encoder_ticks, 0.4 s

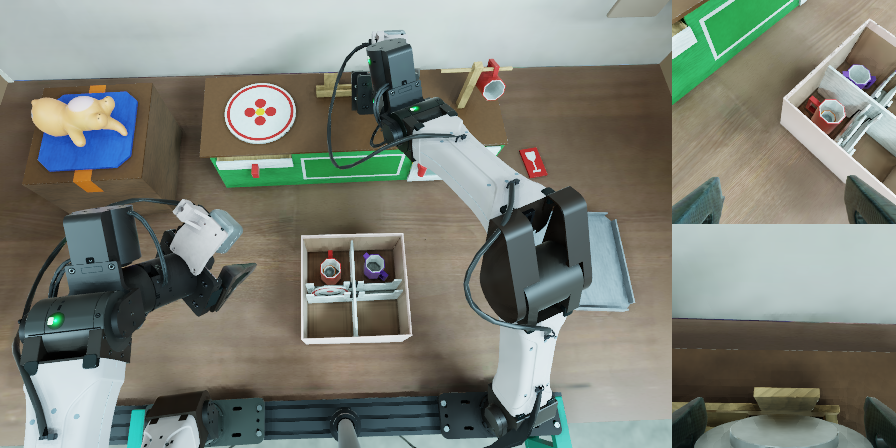R joints 21 123 100 -12 16 12, 581 -74 178, 82 2 -57, 2 -100 -1, 71. L joints 4 56 53 -56 37 40, 235 169 229, 46 -56 -69, -72 -69 7, 58. Camera 68 28 791, 35 -1 -94, -3 -100 0
2289,3451,3181,1908,2234,2182,71,2095,2683,2651,1406,2468,2500,58

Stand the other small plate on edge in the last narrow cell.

2295,3362,3134,1912,2234,2182,66,1992,2715,2568,1584,2590,2459,44
